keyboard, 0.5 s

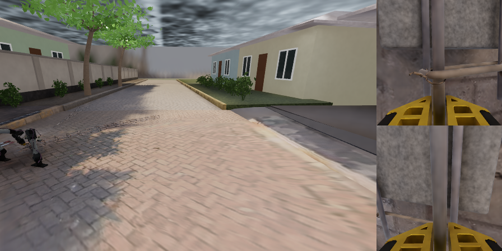R -2207 982 2366, -22 94 25, 79 32 -52, 8. L -2345 983 2380, 48 87 12, 78 -36 -52, 8. Camera 1122, 0 28 96, 100 0 0

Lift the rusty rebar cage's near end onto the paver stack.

R> d1 f1 w1 z13 L> w1 k1 z12
